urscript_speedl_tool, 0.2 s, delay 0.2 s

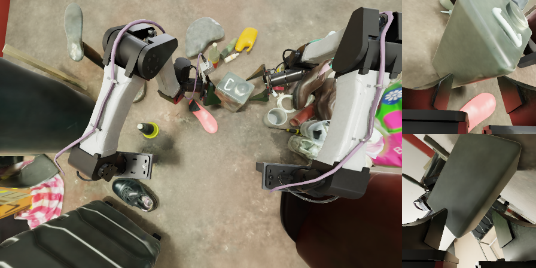R 200 607 273, -87 49 -4, 36 58 -73, 87. L 52 619 256, 96 27 2, 16 -49 -86, 86. Camera 741, -4 99 11, 100 4 0

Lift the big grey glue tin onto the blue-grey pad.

speedl(in_tool([0.001, 0.002, 0.000, 0.00, 0.00, 0.00]), a=5) # right
rq_move(0) # right
speedl(in_tool([-0.002, -0.001, 0.001, -0.02, 0.00, -0.01]), a=5) # left
rq_move(0) # left
